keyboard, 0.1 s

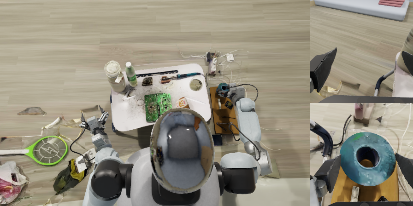R 462 1382 591, -13 71 69, 98 0 18, 77. L -348 1075 344, -42 26 87, 90 0 43, 92. Camera 1513, -1 94 33, 100 1 0

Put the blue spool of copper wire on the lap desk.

R> s1 x41
